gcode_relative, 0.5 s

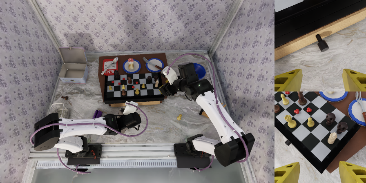R 283 -145 253, 48 50 -72, 72 -69 0, 46. L 186 35 116, 69 -25 -68, -38 -92 -5, 47. Camera -171 -6 974, 50 1 -86, -1 -100 -1

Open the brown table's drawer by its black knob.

T2 G91 G1 X27.1 Y-24.7 Z-63.1 A-1.3 B-5.5 C9.3 S46.3
